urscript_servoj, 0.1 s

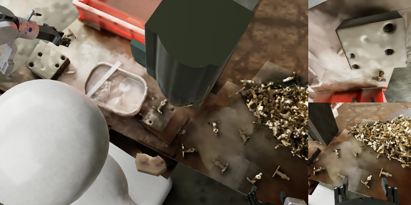R joints -72 31 82 -126 49 35 55, 246 -437 211, 74 30 -61, 36 -93 -2, 69. L joints -25 106 47 -124 73 -31 -7, 345 339 105, 44 -24 -87, 23 96 -15, 29. Camera 84 -183 1167, 21 14 -97, 54 -84 0
servoj([-1.2535, 0.5390, 1.4325, -2.2018, 0.8539, 0.6109, 0.9550]) # right
rq_move(0) # right
servoj([-0.4339, 1.8580, 0.8180, -2.1589, 1.2731, -0.5453, -0.1276]) # left
rq_move(147) # left

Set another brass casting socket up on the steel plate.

servoj([-0.4101, 1.9199, 0.8717, -2.1274, 1.4980, -0.4705, -0.0059]) # left
rq_move(145) # left
